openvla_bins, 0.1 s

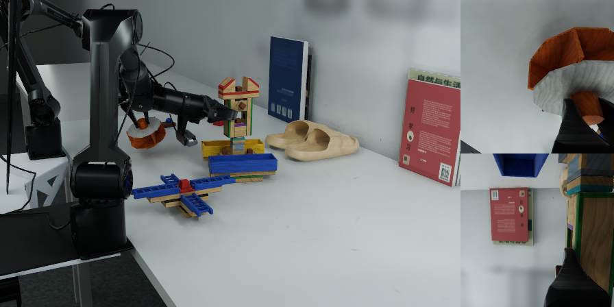R -3 -97 1281, 90 15 42, -37 -28 89, 31. L -240 -85 1425, 33 94 11, 94 -33 7, 24. Camera 451, 1 -95 -30

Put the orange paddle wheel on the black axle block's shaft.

128 128 128 128 128 128 0 131 124 135 139 135 124 0
